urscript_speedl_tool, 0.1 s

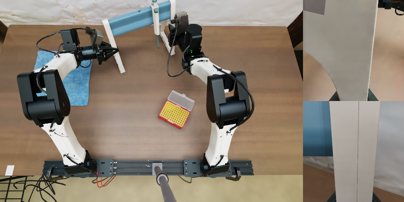R 101 621 551, -35 23 91, 93 -1 37, 21. L -154 641 441, 93 20 30, 35 -25 -90, 14. Camera 788, 1 95 30, 100 -1 0

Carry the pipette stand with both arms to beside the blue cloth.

speedl(in_tool([0.000, 0.000, 0.000, 0.00, 0.00, 0.00]), a=5) # right
rq_move(255) # right
speedl(in_tool([0.000, 0.000, 0.000, 0.01, -0.03, -0.02]), a=5) # left
rq_move(255) # left
